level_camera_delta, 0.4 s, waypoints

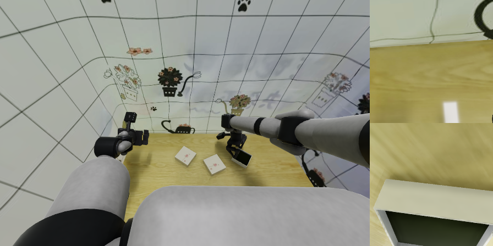R 297 642 389, 24 90 -36, 61 15 78, 88. L -226 508 406, 8 67 74, 99 -1 -10, 89. Base. Camera 687, 0 72 69, 100 0 0

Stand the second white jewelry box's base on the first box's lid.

R502506492499501499502 L500500500500500500500 B500500500
